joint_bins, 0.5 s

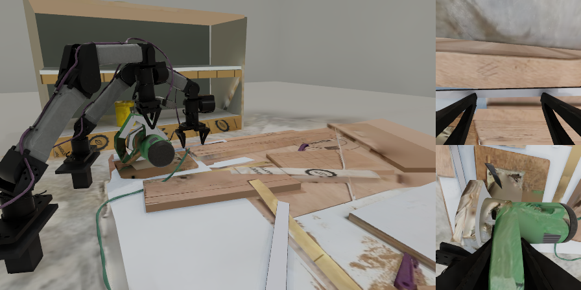R joints 53 134 137 -90 2 30, 278 131 158, 5 2 -100, 39 -92 0, 34. L joints 13 134 106 -61 0 -99, 439 331 20, 2 -1 -100, 93 37 1, 88. Camera 371 -874 381, 14 95 -29, 99 -15 0

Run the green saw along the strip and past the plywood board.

128 127 126 129 127 105 0 128 128 128 128 128 128 254
